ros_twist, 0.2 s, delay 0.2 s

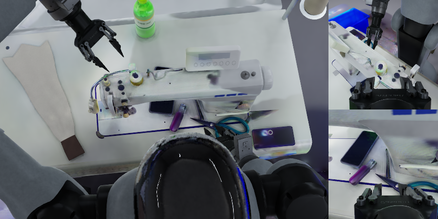R 228 -141 59, 63 23 -75, 18 -97 -15, 35. L 386 123 298, -48 -47 -74, -67 74 -2, 55. Camera -5 31 1259, 25 -3 -97, -10 -99 0

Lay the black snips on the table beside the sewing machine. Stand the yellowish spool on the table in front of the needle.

right_twist: {linear: {x: 0.000, y: 0.018, z: -0.004}, angular: {x: 0.00, y: 0.00, z: -0.04}}
right_gripper: {position: 0.035}
left_twist: {linear: {x: 0.005, y: -0.017, z: -0.002}, angular: {x: 0.01, y: -0.02, z: -0.08}}
left_gripper: {position: 0.053}
